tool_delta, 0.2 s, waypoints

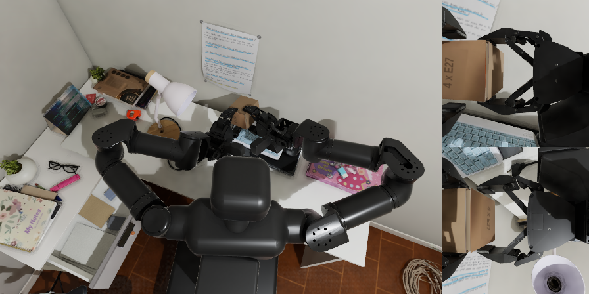R 111 876 606, -70 34 63, -21 -94 27, 81. L 82 885 613, 61 9 78, 21 94 -27, 92. Camera 1064, 1 88 47, 100 -1 0

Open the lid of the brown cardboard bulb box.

R500500500500500500495 L509500489499500499499
